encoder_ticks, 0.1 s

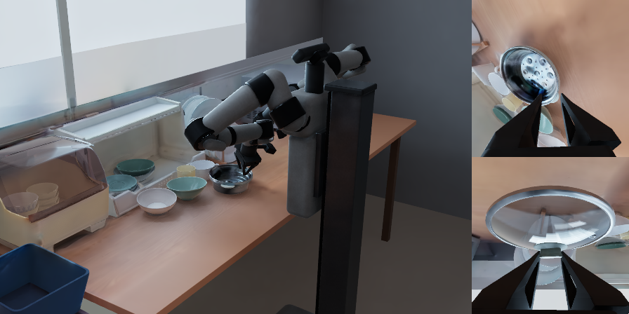R joints -54 92 -69 -121 -92 -16 -14, 470 -319 162, 67 7 -74, -11 99 0, 34. L joints -53 38 -98 -144 -43 76 -52, 318 -22 111, 36 -18 -92, -82 41 -40, 33. Torso joints 560. Base. Camera -786 1539 858, 55 -76 -34, -81 -59 0
1437,3095,1264,672,997,1862,1893,34,1447,2484,930,407,1555,2909,1462,33,560,0,0,2048

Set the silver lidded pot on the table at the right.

1437,3095,1264,672,997,1862,1893,0,1446,2485,930,407,1559,2909,1458,34,560,0,0,2048
